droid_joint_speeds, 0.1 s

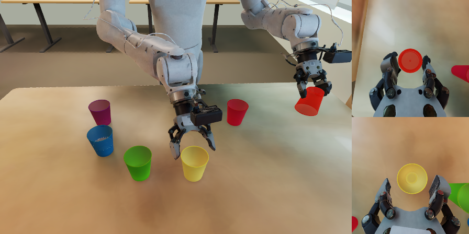R joints -39 -92 36 -55 -57 27 40, 596 44 81, 68 21 -70, 29 -96 1, 104. L joints 106 -65 -113 -115 56 0 -54, 382 460 136, 70 10 -71, 15 -99 0, 60. Camera 972 -17 509, -78 2 -62, 2 100 1

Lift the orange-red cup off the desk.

[0.00, 0.00, 0.00, 0.00, 0.00, 0.00, 0.00, 0.14, -0.01, -0.01, 0.02, 0.02, 0.01, 0.01, 0.00, 0.62]
